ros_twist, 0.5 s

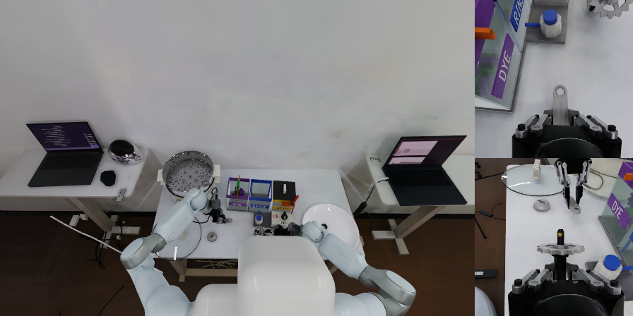R 438 -84 89, 23 73 -64, 97 -22 9, 20. L 532 124 54, 5 -41 -91, -100 1 -6, 25. Camera -68 36 1339, 64 1 -77, 1 -100 -1

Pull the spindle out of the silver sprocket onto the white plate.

right_twist: {linear: {x: 0.000, y: 0.000, z: 0.000}, angular: {x: 0.00, y: 0.00, z: 0.00}}
right_gripper: {position: 0.000}
left_twist: {linear: {x: 0.008, y: 0.015, z: -0.053}, angular: {x: 0.06, y: -0.01, z: 0.01}}
left_gripper: {position: 0.038}
